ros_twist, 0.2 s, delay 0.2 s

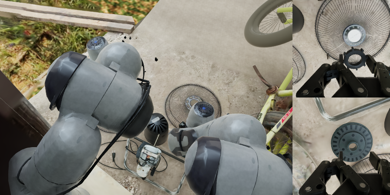R 518 -5 87, 2 -1 -100, 20 98 0, 59. L 499 416 199, 12 -2 -99, -17 98 -4, 52. Camera 96 -53 1141, 41 29 -87, 58 -82 0

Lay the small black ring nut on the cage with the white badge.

right_twist: {linear: {x: 0.000, y: 0.000, z: 0.000}, angular: {x: 0.00, y: 0.00, z: 0.00}}
right_gripper: {position: 0.059}
left_twist: {linear: {x: -0.001, y: 0.005, z: 0.001}, angular: {x: 0.02, y: 0.00, z: 0.00}}
left_gripper: {position: 0.012}
